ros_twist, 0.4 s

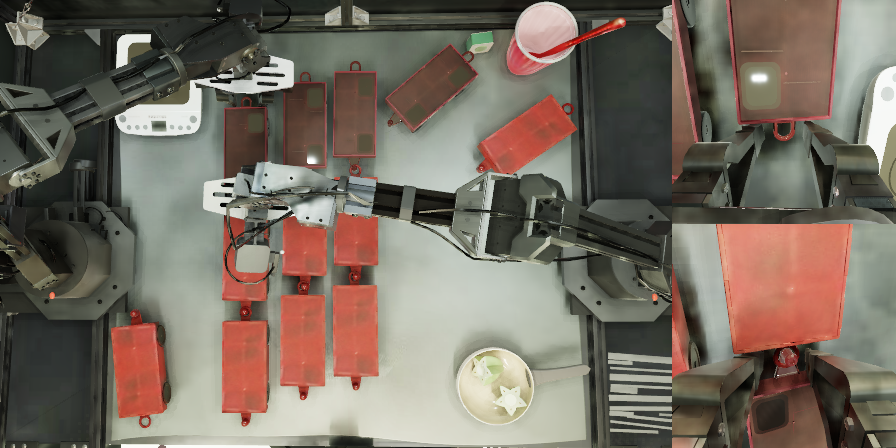R 96 167 35, -2 31 -95, 2 95 31, 30. L 274 173 37, -1 15 -99, -1 99 15, 32. Camera 2 -6 850, 7 3 -100, 0 -100 -3

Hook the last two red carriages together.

right_twist: {linear: {x: 0.000, y: -0.031, z: 0.095}, angular: {x: -0.01, y: 0.00, z: -0.01}}
right_gripper: {position: 0.030}
left_twist: {linear: {x: -0.003, y: -0.003, z: 0.029}, angular: {x: 0.00, y: 0.00, z: 0.00}}
left_gripper: {position: 0.034}
